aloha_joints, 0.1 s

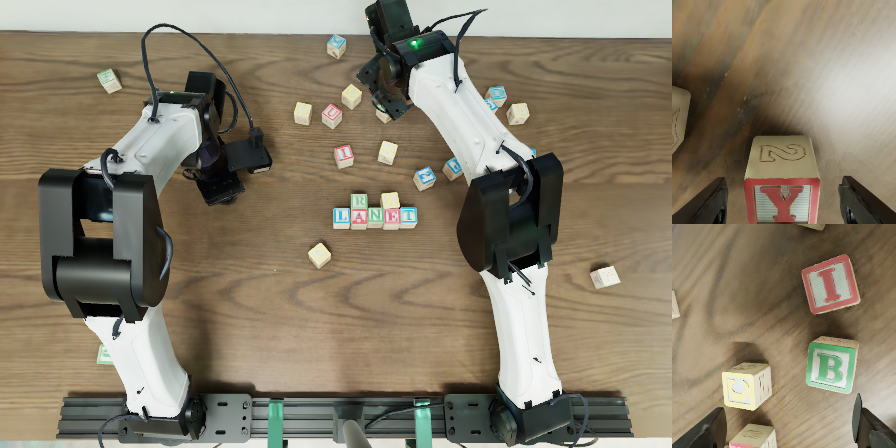R joints 19 143 131 -52 6 67, 562 -69 89, 44 4 -90, -66 -66 -35, 58. L joints -4 121 85 -54 1 60, 391 226 29, 0 0 -100, -90 -44 0, 54. Camera 62 34 787, 32 -2 -95, 0 -100 2
[-0.067, 2.115, 1.485, -0.938, 0.010, 1.054, 0.53, 0.339, 2.493, 2.282, -0.908, 0.105, 1.161, 0.57]

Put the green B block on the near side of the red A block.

[-0.067, 2.115, 1.485, -0.938, 0.010, 1.054, 0.54, 0.318, 2.535, 2.295, -0.914, 0.102, 1.161, 0.58]
